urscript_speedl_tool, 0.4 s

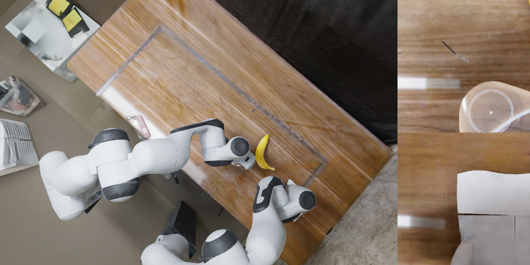R 391 1409 -164, -4 100 -1, 77 2 -64, 9. L 155 1361 17, 2 100 -6, 76 -5 -64, 4. Camera 1456, 0 100 8, 100 0 0

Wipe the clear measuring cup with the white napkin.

speedl(in_tool([0.002, -0.004, 0.003, 0.00, 0.01, 0.01]), a=5) # right
rq_move(255) # right
speedl(in_tool([-0.002, -0.002, 0.030, 0.00, 0.00, -0.01]), a=5) # left
rq_move(255) # left
